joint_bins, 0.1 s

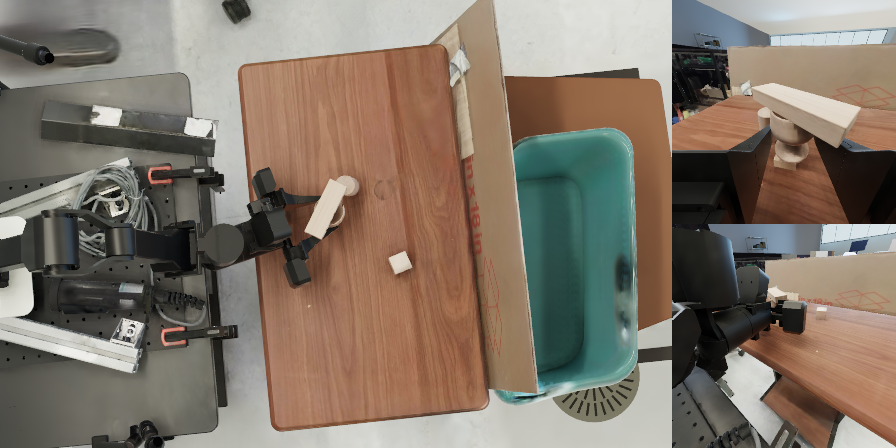R joints 0 133 55 67 -17 -3, 541 49 58, 94 28 -18, 29 -96 0, 43. Camera 558 -137 1533, 0 11 -99, 100 -6 -1

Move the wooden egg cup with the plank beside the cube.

125 128 131 125 137 130 112
